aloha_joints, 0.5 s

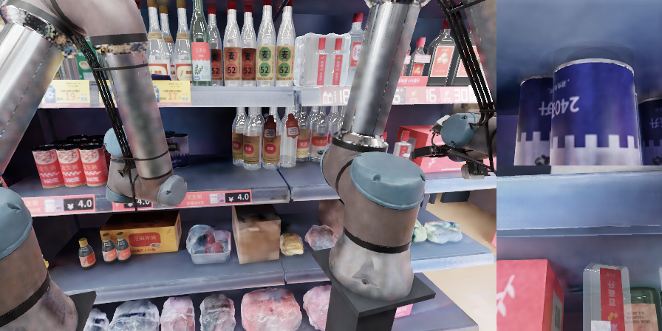R joints -14 -84 141 -140 -26 -97, 280 -726 -207, 89 -17 -42, 19 98 0, 87. L joints 51 -53 134 -241 -68 -7, 599 108 -211, 91 -27 -31, 28 96 0, 60. Camera -330 35 30, 91 -24 -33, -25 -97 0
[0.883, -0.928, 2.336, -4.202, -1.192, -0.121, 0.68, -0.238, -1.461, 2.455, -2.447, -0.446, -1.692, 1.00]

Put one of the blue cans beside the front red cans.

[0.880, -0.948, 2.342, -4.188, -1.184, -0.124, 0.22, -0.238, -1.461, 2.455, -2.447, -0.446, -1.692, 1.00]
